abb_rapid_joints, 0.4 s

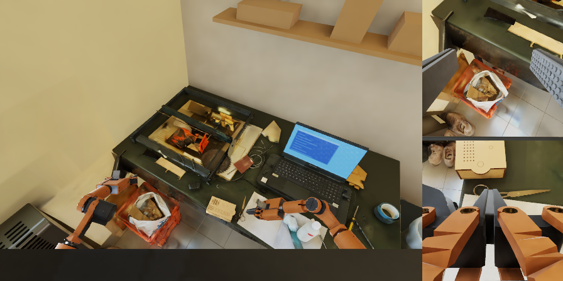R joints 113 -73 -116 -55 61 55 -72, 424 -178 78, 25 53 -81, 91 -42 1, 0. L joints -80 -89 104 -100 16 46 -19, 546 393 198, 72 1 -70, 0 -100 -2, 73. Torso joints 210. Base. Camera 55 1 1013, 66 0 -75, 0 -100 0
T_ROB_R: MoveAbsJ [113.4,-72.9,-115.9,-54.7,61.3,55.0,-71.6], vmax, fine, tool0;
T_ROB_R: g_MoveTo 0.0;
T_ROB_L: MoveAbsJ [-79.7,-88.8,104.1,-100.3,16.1,46.1,-19.4], vmax, fine, tool0;
T_ROB_L: g_MoveTo 72.5;
Set_torso [210.0];
Set_base [0.0,0.0,0.0];

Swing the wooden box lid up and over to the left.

T_ROB_R: MoveAbsJ [113.9,-73.6,-116.9,-53.3,61.5,55.1,-73.3], vmax, fine, tool0;
Set_base [-0.1,0.0,0.0];
